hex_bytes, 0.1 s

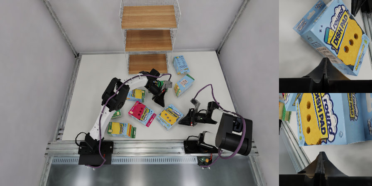R 213 896 301, -85 44 29, 52 79 32, 0. L 119 889 412, 74 44 -51, -19 -59 -78, 0. Camera 939, -3 87 49, 100 4 0

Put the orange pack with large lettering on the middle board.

81F7F0835800800800FFF80F81C835800800800FFF
